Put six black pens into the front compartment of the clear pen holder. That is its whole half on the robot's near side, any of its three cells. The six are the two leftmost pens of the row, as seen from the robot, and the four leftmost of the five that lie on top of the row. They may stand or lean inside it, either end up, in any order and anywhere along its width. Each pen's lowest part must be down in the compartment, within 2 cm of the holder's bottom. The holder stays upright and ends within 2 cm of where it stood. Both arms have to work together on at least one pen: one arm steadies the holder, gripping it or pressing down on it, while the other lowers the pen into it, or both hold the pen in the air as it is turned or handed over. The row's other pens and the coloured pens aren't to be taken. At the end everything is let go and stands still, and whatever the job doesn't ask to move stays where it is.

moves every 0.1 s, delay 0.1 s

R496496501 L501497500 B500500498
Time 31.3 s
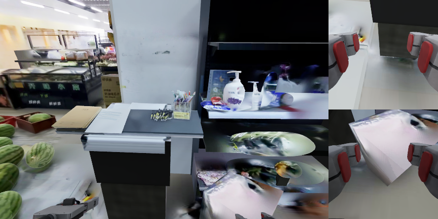C524 R607692373501567574600497502105e612630236 L399691390498567574600501502105e398628253 E500524

R490492503501498500500 L499497497
R488490504501497501500e518498504 L499496497501500500500
R488490504501497501500e524497506 L499496498
R489490504501497499500 L499496497501500501500
R488490504501497500500 L500495497
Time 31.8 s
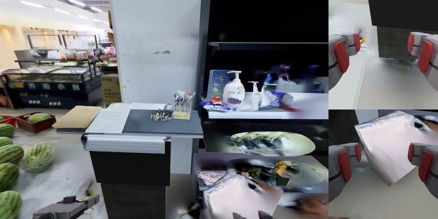C524 R603690373498567574600498504106e616629237 L400688391499565576600499502106e398628252 E500524

R488489505501497501500e514497506 L500497496500500501500
R488490504501498501500e515496507 L500496497501501500500
R488489504502497500500 L500495497
R487489504501497500500 L499495497501500501500
R488490504501498500500 L499495498
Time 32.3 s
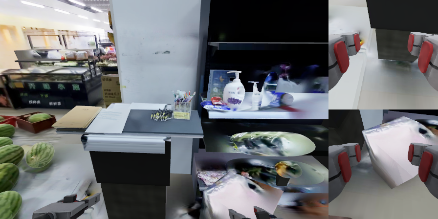C524 R597685374495566575600499508106e621628241 L401685391499563577600500501106e398628251 E500524

R487490504502497501500 L500496497
R488490503501497501500e510497507 L500496498501500500500
R488489503e510497509 L500496498
R489490504501498500500 L499497496500500501500
R475479507502494501500 L505484497503501501500
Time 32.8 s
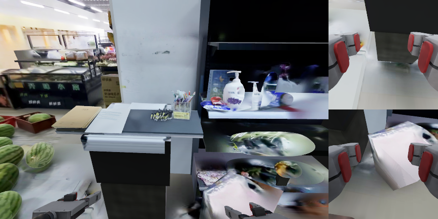C524 R592680375492566575599499511106e624627244 L403681391500562579600499501106e399629250 E500524

R462467510503492502500 L511472498506502500500
R457462512504491503500 L513469497506503500500
R457462512504491502500 L513469497505502500500
R458462511504492502500 L513467497506502500500
R457461511504492502500e503490531 L514468496506502500500
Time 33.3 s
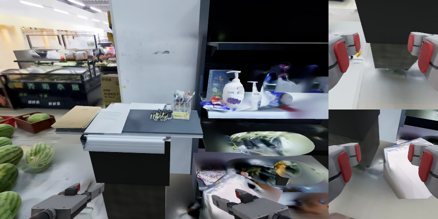C524 R573663381479561576597501525106e623625255 L410664391503552585600500496106e401630246 E500524

R457461509504491502500e504488532 L513470494506502500500
R459461507505491501500 L513469493506502501500
R458462502504492502500 L513470492505502501500
R457461498504491503500 L514468492506502500500
R457461495505491502500 L514469490506502500500
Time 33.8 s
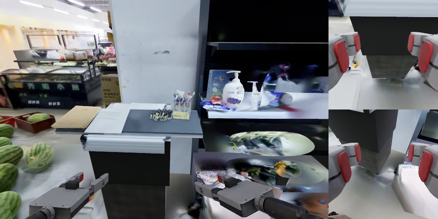C524 R551644383465555576592503540106e621621269 L419645389507541591600501492106e405630242 E500524

R457462492505492502500 L513470489506502500500
R457461491505492503500 L513470489506502500500
R458461491505492502500 L514471488505501500500
R457461490505492502500 L513470489505501500500
R456460490505492503500 L511471491505502500500e452499512
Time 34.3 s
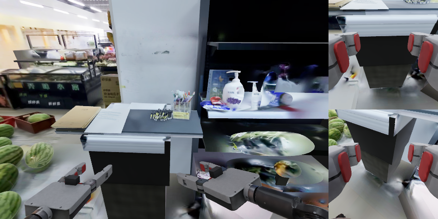C524 R532626379454549574586502552106e615618277 L427629385510531595599502489106e409631237 E500524

R458461491505492502500 L508472492503501500500e391484548
R459461491505492502500 L507471493503502503500
R465460492504494502500 L503467495503502504500
R471459493504495502500e482477504 L503468497502502504500e467450531
R480457495503496501500e486473503 L500472498
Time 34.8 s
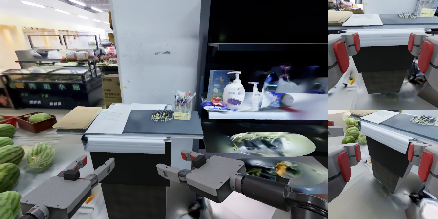C524 R508610372442540571578501563106e602615284 L431616380513524596599503486106e367619261 E500524

R487457497502497501500 L498478498
R492462499 L497482499
R497469500 L497486499
R498477499 L497491499e499490497
R498484499 L498495499e497494500
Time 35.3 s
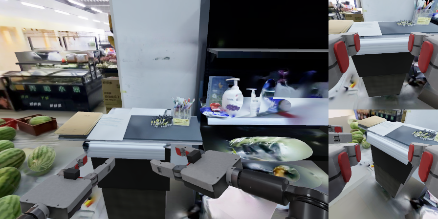C524 R503602368439538570576500566106e598612283 L431614377514523596599503485106e366617259 E500524

R498491500 L498498499
R497495500 L497501499e495496499
R498497499 L497501499e495495499
R498497499 L497501498
R498497500 L498500499e495496499
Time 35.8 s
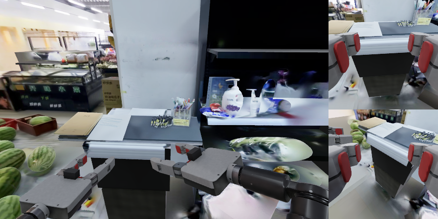C524 R501602363440538570576500565106e596612279 L430616372514523596599503485106e364619255 E500524

R498497499 Le495495500
R498498499 Le496496500
R499498500 Le496496500
Le496496500
Le496496500
B504498500
B509495500
B513493500
B515491500
B516490500
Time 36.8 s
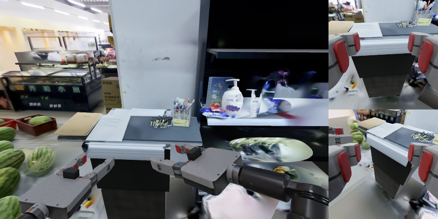C524 R502600369441538571577500564106e595611284 L430614379515523596599504484106e363618263 E500524

B516490499
B516490500
B516490500
B516490500
B516491500
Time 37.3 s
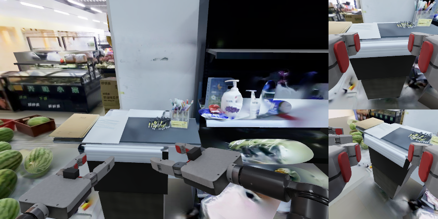C524 R503601368439538570575500566106e598611285 L431615377513523596599504486106e366618259 E500524

B517491500
B517491500
B517490500
B516490500
B516490500
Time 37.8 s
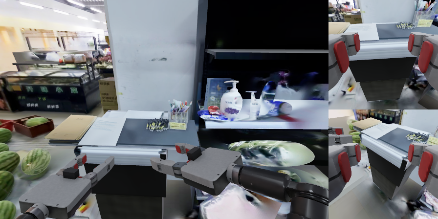C524 R503601370439538570575500566106e598611286 L431615379513523596599504486106e366618261 E500524

B516490500
B516490500
B516490500
B516491500
B516491500
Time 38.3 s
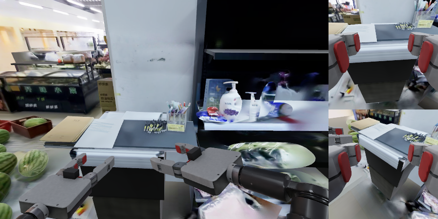C524 R505598369440538570576500565106e599609285 L433612379514523596599504485106e367616262 E500524

B516491500
B517490500
B517490500
B517490500
B516490500
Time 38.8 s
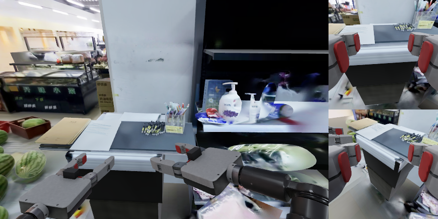C524 R502601369440538570576500565106e597612285 L430615378513523596599504486106e365619261 E500524

B516490500
B516491500
B516491500
B516491500
B516490500
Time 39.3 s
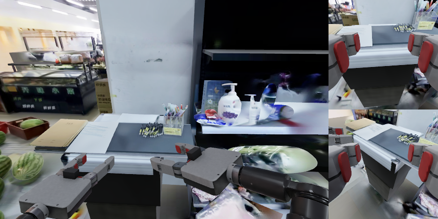C525 R504603369440538570576500565106e598614285 L432617379514523596599504485106e366621262 E500524

B516490500
B517490500
B517490500
B517490500
B516490500
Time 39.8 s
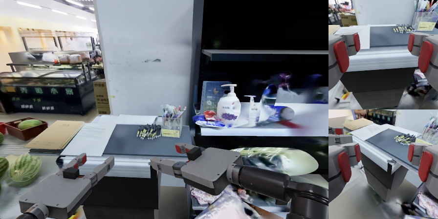C525 R503602368441538571577500564106e596612283 L431616378515523596599504484106e364619262 E500524

B516490500
B516491500
B516491500
B516491500
B516490500
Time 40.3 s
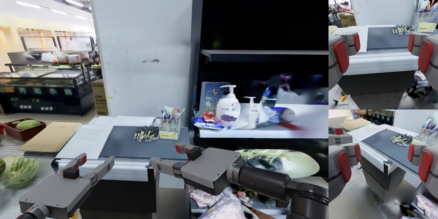C525 R501601372439538569575500566106e597611289 L429615380512523597599504487106e366618262 E500524

B516490500
B517490500
B517490500
B517490500
B516490500
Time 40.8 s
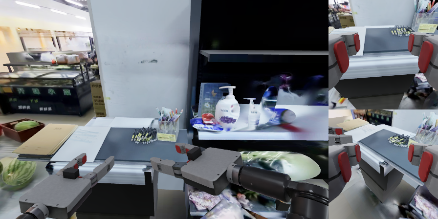C524 R505600368439538570575500566106e600610284 L433614377513523596599504486106e369617259 E500524

B516491500
B516491500
B516491500
B516490500
B516490500
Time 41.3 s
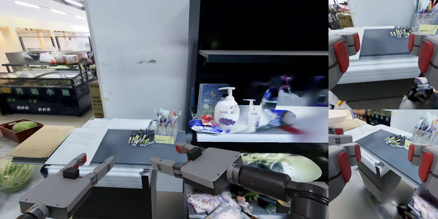C524 R504599370440538570576500565106e598610287 L432613380513523596599504485106e367617262 E500524

B516490500
B516490500
B517491500
B517491500
B517491500
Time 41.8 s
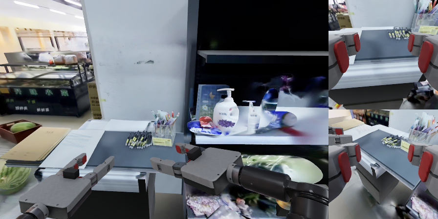C524 R506604373440538570576500565106e601615288 L435619382514523596599504485106e369622265 E500524

B516490500
B516490500
B516490500
B516490500
B516490500
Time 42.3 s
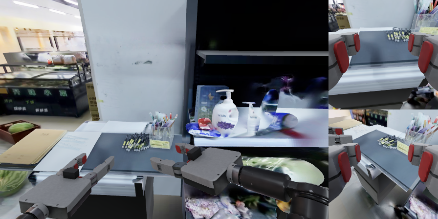C524 R507599371440538570576500565106e602610287 L435613381513523596599504485106e370617263 E500524

B516490500
B516491500
B516491500
B517491500
B517490500
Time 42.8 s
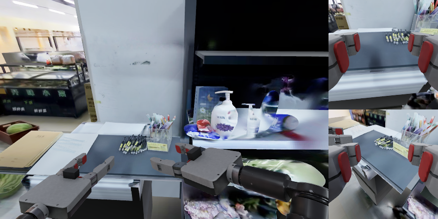C525 R502601366440538570576500565106e596611282 L431615376514523596599504485106e365618259 E500524

B517490500
B516490500
B516490500
B516490500
B516491500
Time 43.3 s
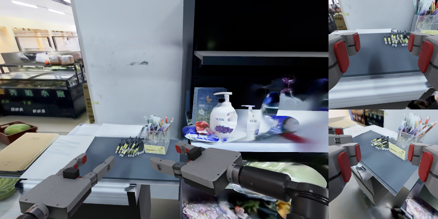C525 R503602371439538570575500566106e598612288 L431616380513523596599504486106e366619262 E500524

B516491500
B516491500
B516490500
B516490500
B517490500
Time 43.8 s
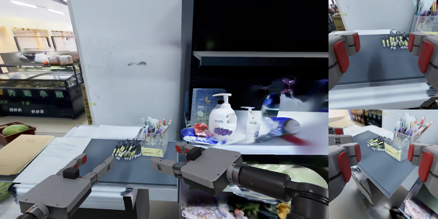C524 R504600368439538570576500566106e598610284 L432614377513523596599504486106e367617259 E500524

B517490500
B517490500
B516490500
B516490500
B516491500
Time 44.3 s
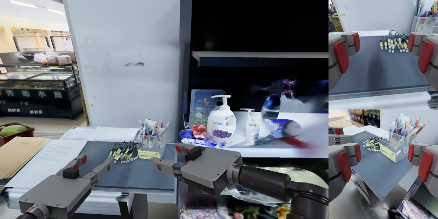C524 R504601369439538570576500565106e598611285 L432615378513523596599504486106e367618260 E500524

B516491500
B516491500
B516490500
B516490500
B517490500
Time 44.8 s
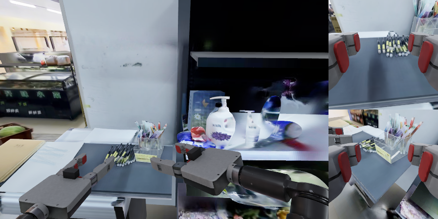C524 R500599369439538569575500566106e596610287 L428613378512523597599504487106e364616260 E500524

B517490500
B517490500
B517490500
B517490500
B516490500
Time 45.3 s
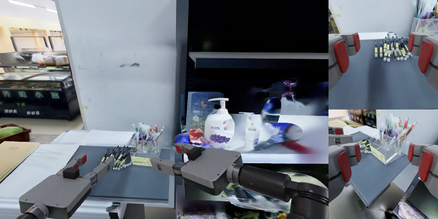C524 R502599369439538570576500566106e597609285 L431613378513523596599504486106e365616261 E500524

B516490500
B517490500
B517490500
B514492501
B509495501
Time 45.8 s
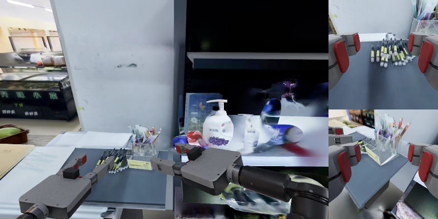C525 R503602368440538570576500565106e597613283 L432616378514523596599504485106e365620261 E500524

B505497501
hold
hold
hold
L502502504500500500493
L504504507500501500493
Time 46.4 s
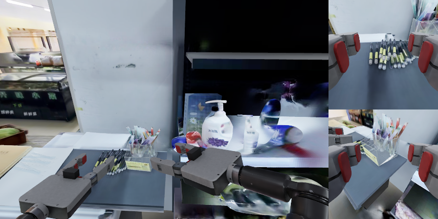C524 R502601368440538570576500565106e596612284 L431616378514523596599504485102e365619260 E500524

L504505509500501501485e510509492
L503507510500501501484e515513489
L502507509
L502506508
L504505507e511507495
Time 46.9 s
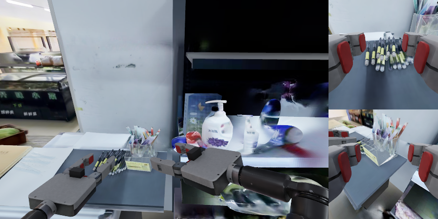C524 R502601368440538570576500565106e596612284 L433620382515524596598505483083e368622258 E500524

L502503505e512509491
L501504504500500500488
L501504505500501501488
L502503505
L502503504e510506494
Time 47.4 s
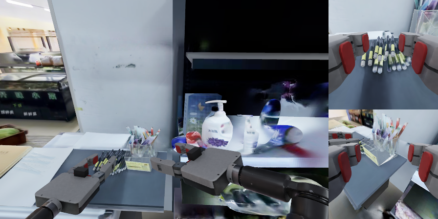C524 R502601368440538570576500565106e596612284 L434622385516524596598505482070e372624256 E500524

L501503503e511507492
L500503503
L501502503
L501502503
L501502503
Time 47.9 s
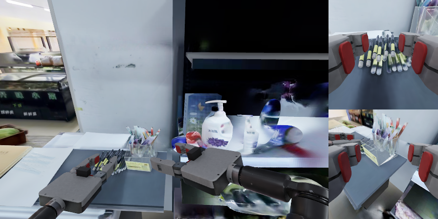C524 R502601368440538570576500565106e596612284 L435624387516524596598506482070e375626255 E500524

L500501502e506503496
L500501502e507504494
L500500502
L500501501
L501501502
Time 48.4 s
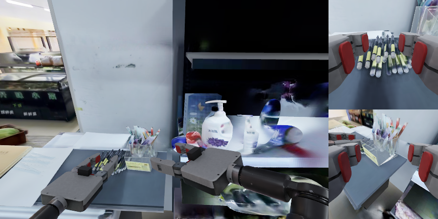C524 R502601368440538570576500565106e596612284 L435624388516523596598505482070e376627254 E500524

L501501502
L500501501
L500501501500501500500
L500501501
L499502501e506503496
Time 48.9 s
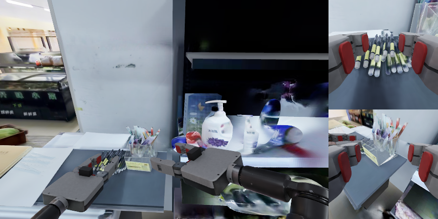C524 R502601368440538570576500565106e596612284 L436625389517523596598505482070e376627254 E500524

L500502502e507503496
L500502501
L500500501
hold
hold
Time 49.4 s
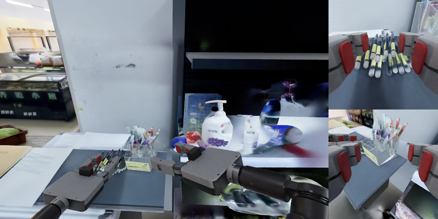C524 R502601368440538570576500565106e596612284 L436626390517523596598506481070e378627253 E500524

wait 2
L500500500500500500496
L500501500
L501501500
L501501500
L500502499
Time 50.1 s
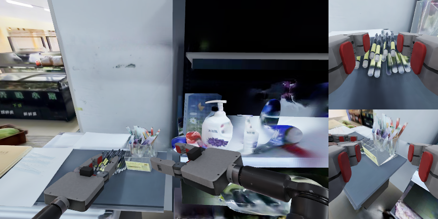C524 R502601368440538570576500565106e596612284 L436626390517523596598506481064e378627253 E500524

L500502499
L500502500
L500501500
L499502500
hold
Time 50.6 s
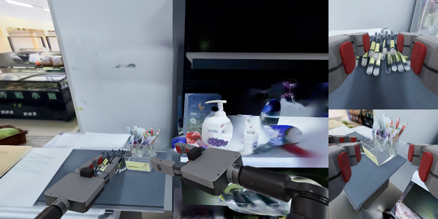C524 R502601368440538570576500565106e596612284 L436627390517523596598505481064e378628253 E500524

L500501500
L500502500
L500500500
L500500500
hold
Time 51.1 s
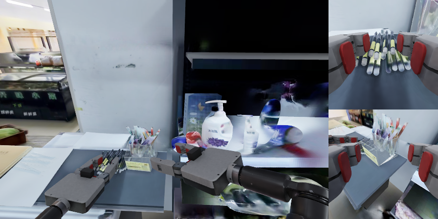C524 R502601368440538570576500565106e596612284 L436628390517523596598506481064e378628252 E500524

hold
L501500500500500500493
L503500500500500500493
L503500500500500500492
L503500501500500500493
L503501501500500499491
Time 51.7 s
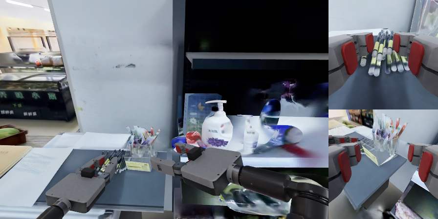C524 R502601368440538570576500565106e596612284 L437628390517523596598506482047e379628252 E500524

L504501500500500499493
L503500500500500499496
L503500500500500499492
L502501500500500499508
L501500501
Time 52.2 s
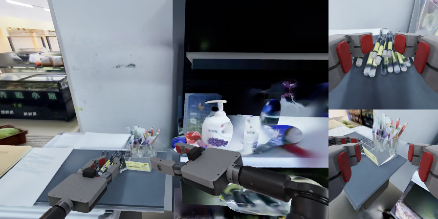C524 R502601368440538570576500565106e596612284 L438628390517522596598503482030e380628252 E500524

hold
L500499501
L500494501
L500489500
L501481500
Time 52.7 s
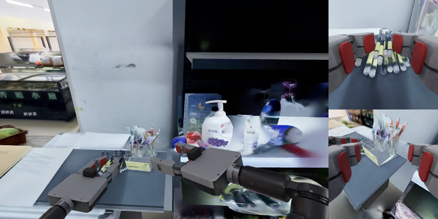C524 R502601368440538570576500565106e596612284 L439628390517523596598503482030e380628253 E500524

L501476500
L501484500e506500506
L501495500e506502500
hold
hold
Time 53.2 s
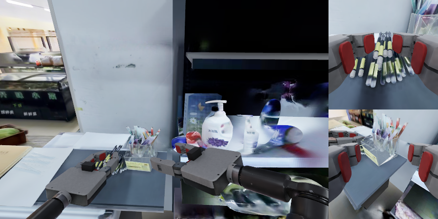C524 R502601368440538570576500565106e596612284 L439621390517523596598503481029e382628256 E500524

hold
L501498500499500499500
L501496499497500497500
L502491497495500493500
L503488496493499490500
L505485495492498487500e517497517
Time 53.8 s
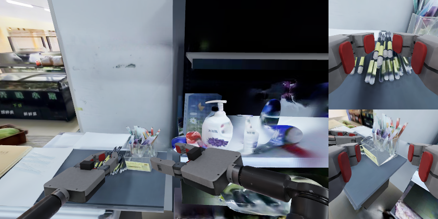C524 R502601368440538570576500565106e596612284 L439620389518528594598495482029e383627259 E500524

L505483494491498486500e521496519
L506483493490499486500
L505484494490498486500
L506481495490497486500
L505481493489497486500
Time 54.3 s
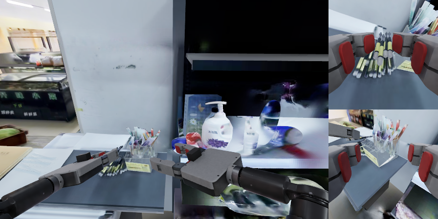C524 R502601368439537570576501565106e597612282 L441614386523540589594467490029e394623269 E500524

L505480493490497486500e581473495
R500503499 L506481492490497485500e581470503
R500506499 L508483491488496484500e535469524
R499508500 L506481494489495486500
R499508500 L506479495490495488500
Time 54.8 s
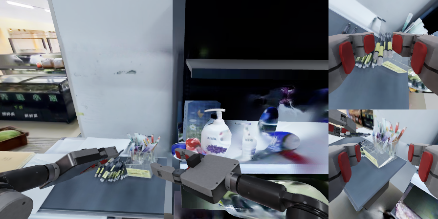C524 R503606369439538570576501565106e600615280 L444613383528552581582444508029e422615276 E500524

R500506499 L506481494490495488500e500470529
R500503499 L506481495490495488500e494470528
L504482495489495489500
L505482494489494489500
L507482494489494489500
